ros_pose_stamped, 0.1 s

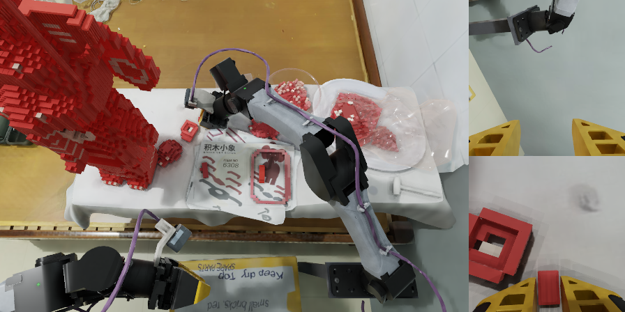R 435 105 4, 7 64 -76, 99 -10 0, 13. L 5 72 196, -15 -93 -32, -14 -30 94, 35. Camera 61 15 747, 33 0 -94, 0 -100 0
right_pose: {position: {x: 0.4351, y: 0.1049, z: 0.0042}, orientation: {x: -0.696, y: -0.630, z: -0.256, w: 0.228}}
right_gripper: {position: 0.0127}
left_pose: {position: {x: 0.0048, y: 0.0717, z: 0.1964}, orientation: {x: 0.807, y: -0.103, z: -0.020, w: 0.582}}
left_gripper: {position: 0.0352}

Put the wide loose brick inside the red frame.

right_pose: {position: {x: 0.4345, y: 0.1043, z: 0.0143}, orientation: {x: -0.697, y: -0.631, z: -0.254, w: 0.229}}
right_gripper: {position: 0.0000}
left_pose: {position: {x: 0.0048, y: 0.0717, z: 0.1963}, orientation: {x: 0.807, y: -0.102, z: -0.019, w: 0.581}}
left_gripper: {position: 0.0355}
